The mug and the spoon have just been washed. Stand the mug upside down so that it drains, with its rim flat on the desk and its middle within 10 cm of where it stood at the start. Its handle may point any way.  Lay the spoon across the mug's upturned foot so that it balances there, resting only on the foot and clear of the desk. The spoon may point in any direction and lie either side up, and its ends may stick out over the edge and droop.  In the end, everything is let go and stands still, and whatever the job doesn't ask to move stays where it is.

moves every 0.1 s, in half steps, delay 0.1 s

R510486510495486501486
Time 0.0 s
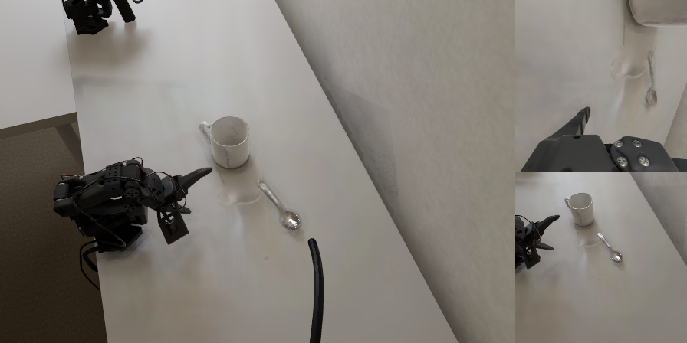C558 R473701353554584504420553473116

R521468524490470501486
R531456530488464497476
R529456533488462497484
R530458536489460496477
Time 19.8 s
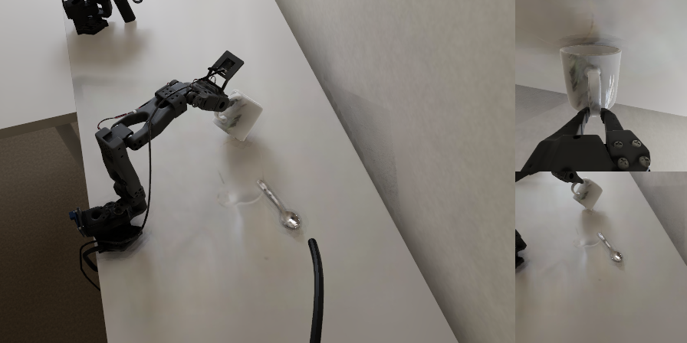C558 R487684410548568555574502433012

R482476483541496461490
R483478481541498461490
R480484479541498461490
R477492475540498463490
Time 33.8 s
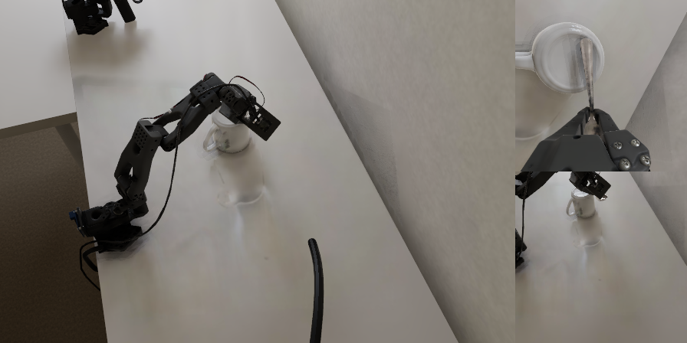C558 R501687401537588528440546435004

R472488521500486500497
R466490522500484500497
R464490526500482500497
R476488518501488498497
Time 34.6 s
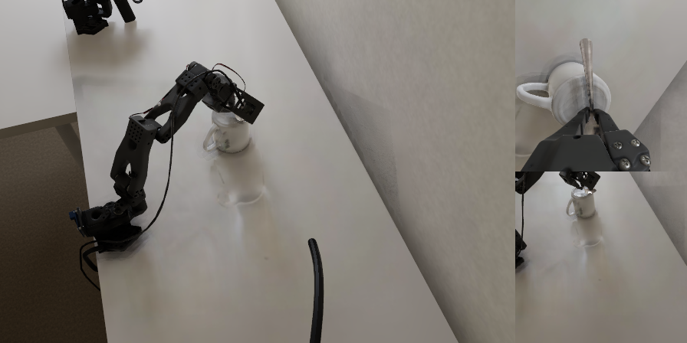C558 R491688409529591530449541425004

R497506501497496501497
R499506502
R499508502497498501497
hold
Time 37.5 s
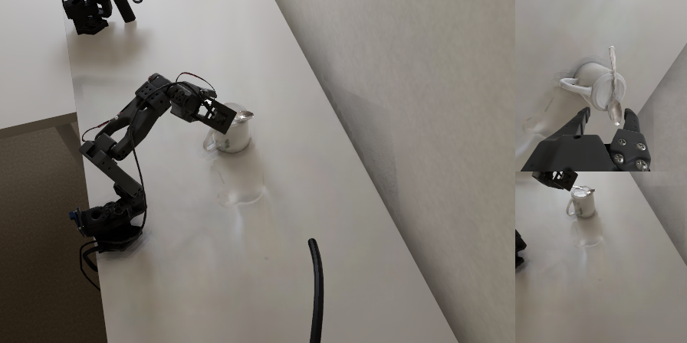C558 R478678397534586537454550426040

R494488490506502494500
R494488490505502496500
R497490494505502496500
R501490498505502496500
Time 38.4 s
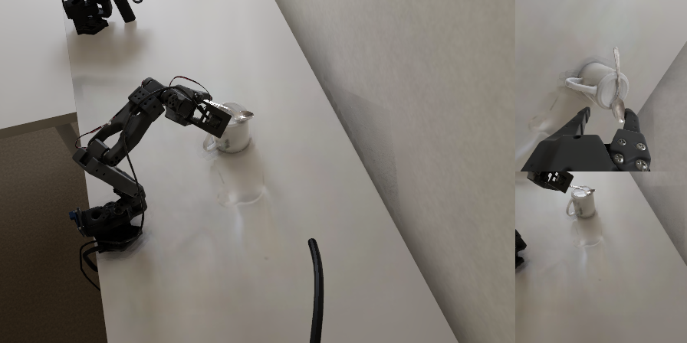C558 R476678395535585539455551427040

R502494501
hold
hold
hold
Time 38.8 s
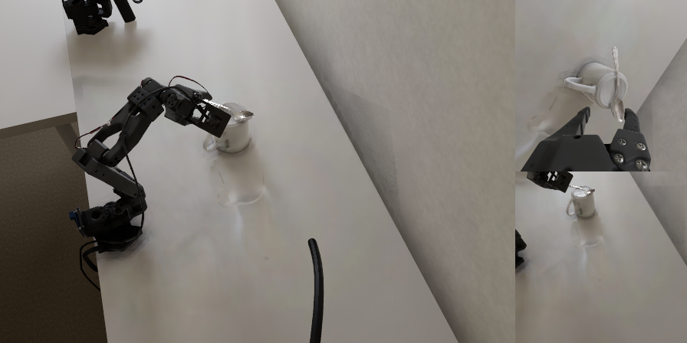C558 R476677395535585539455552427040

hold
hold
hold
hold
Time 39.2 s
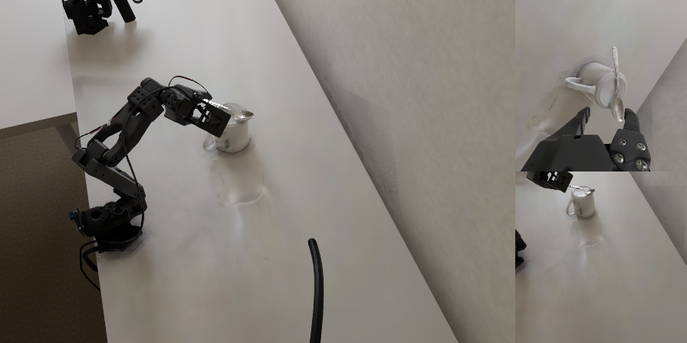C558 R476677395535585539455552427040

hold
hold
hold
hold
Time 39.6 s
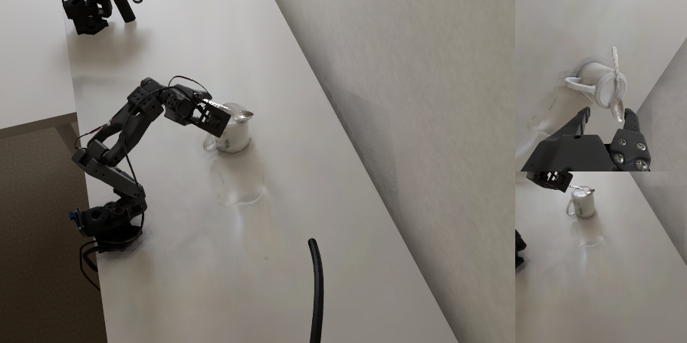C558 R476677395535585539455552427040

done
